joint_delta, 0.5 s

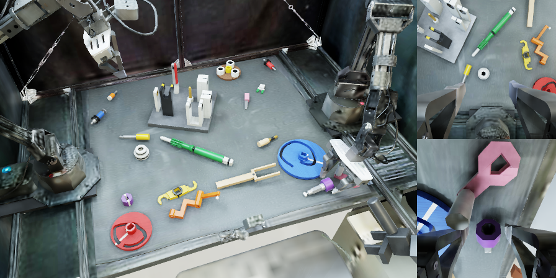R joints 64 2 44 -27 38 -97, -253 -279 22, -1 31 -95, -100 -5 0, 51. L joints 5 -32 7 -1 92 4, 19 236 354, 0 -39 -92, -100 0 0, 51. Camera -712 228 864, 64 -19 -74, -29 -96 0

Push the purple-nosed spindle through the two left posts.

R500499500500497498449 L500500500500500500499
